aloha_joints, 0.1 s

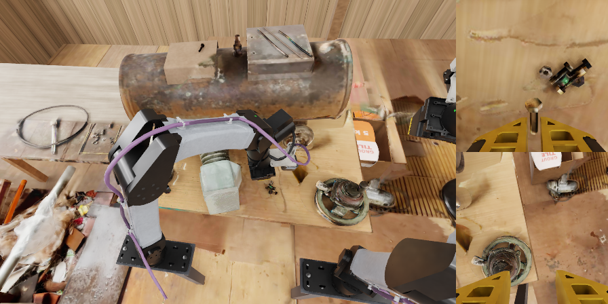R joints -24 77 96 -84 -5 -12, 254 -350 297, 43 -10 -90, -20 -98 1, 29. L joints -47 108 77 -49 1 31, 258 -32 59, 10 -14 -99, -97 -22 -6, 5. Camera -90 -20 694, 54 14 -83, 14 -99 -7
[-0.820, 1.882, 1.343, -0.861, 0.025, 0.533, 0.05, -0.423, 1.340, 1.675, -1.461, -0.090, -0.208, 0.31]

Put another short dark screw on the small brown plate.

[-0.821, 1.866, 1.368, -0.871, 0.025, 0.523, 0.00, -0.423, 1.340, 1.675, -1.461, -0.090, -0.208, 0.31]
